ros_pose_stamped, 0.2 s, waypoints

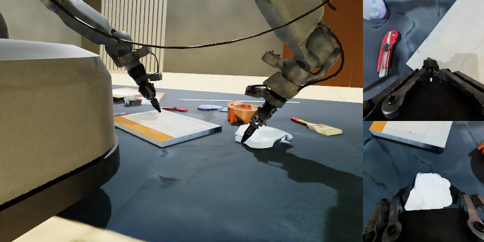R 390 -398 10, 2 50 -86, 100 -4 0, 81. L 527 -16 24, 12 -49 -86, -97 -24 0, 0. Camera -383 -567 265, 86 43 -26, 44 -90 0
right_pose: {position: {x: 0.3901, y: -0.3975, z: 0.0101}, orientation: {x: -0.698, y: -0.667, z: -0.187, w: 0.182}}
right_gripper: {position: 0.0806}
left_pose: {position: {x: 0.5271, y: -0.0160, z: 0.0243}, orientation: {x: 0.761, y: -0.594, z: 0.204, w: 0.162}}
left_gripper: {position: 0.0000}

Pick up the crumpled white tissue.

right_pose: {position: {x: 0.3913, y: -0.3972, z: 0.0166}, orientation: {x: -0.698, y: -0.668, z: -0.185, w: 0.182}}
right_gripper: {position: 0.0422}
left_pose: {position: {x: 0.5259, y: -0.0151, z: 0.0214}, orientation: {x: 0.762, y: -0.594, z: 0.201, w: 0.159}}
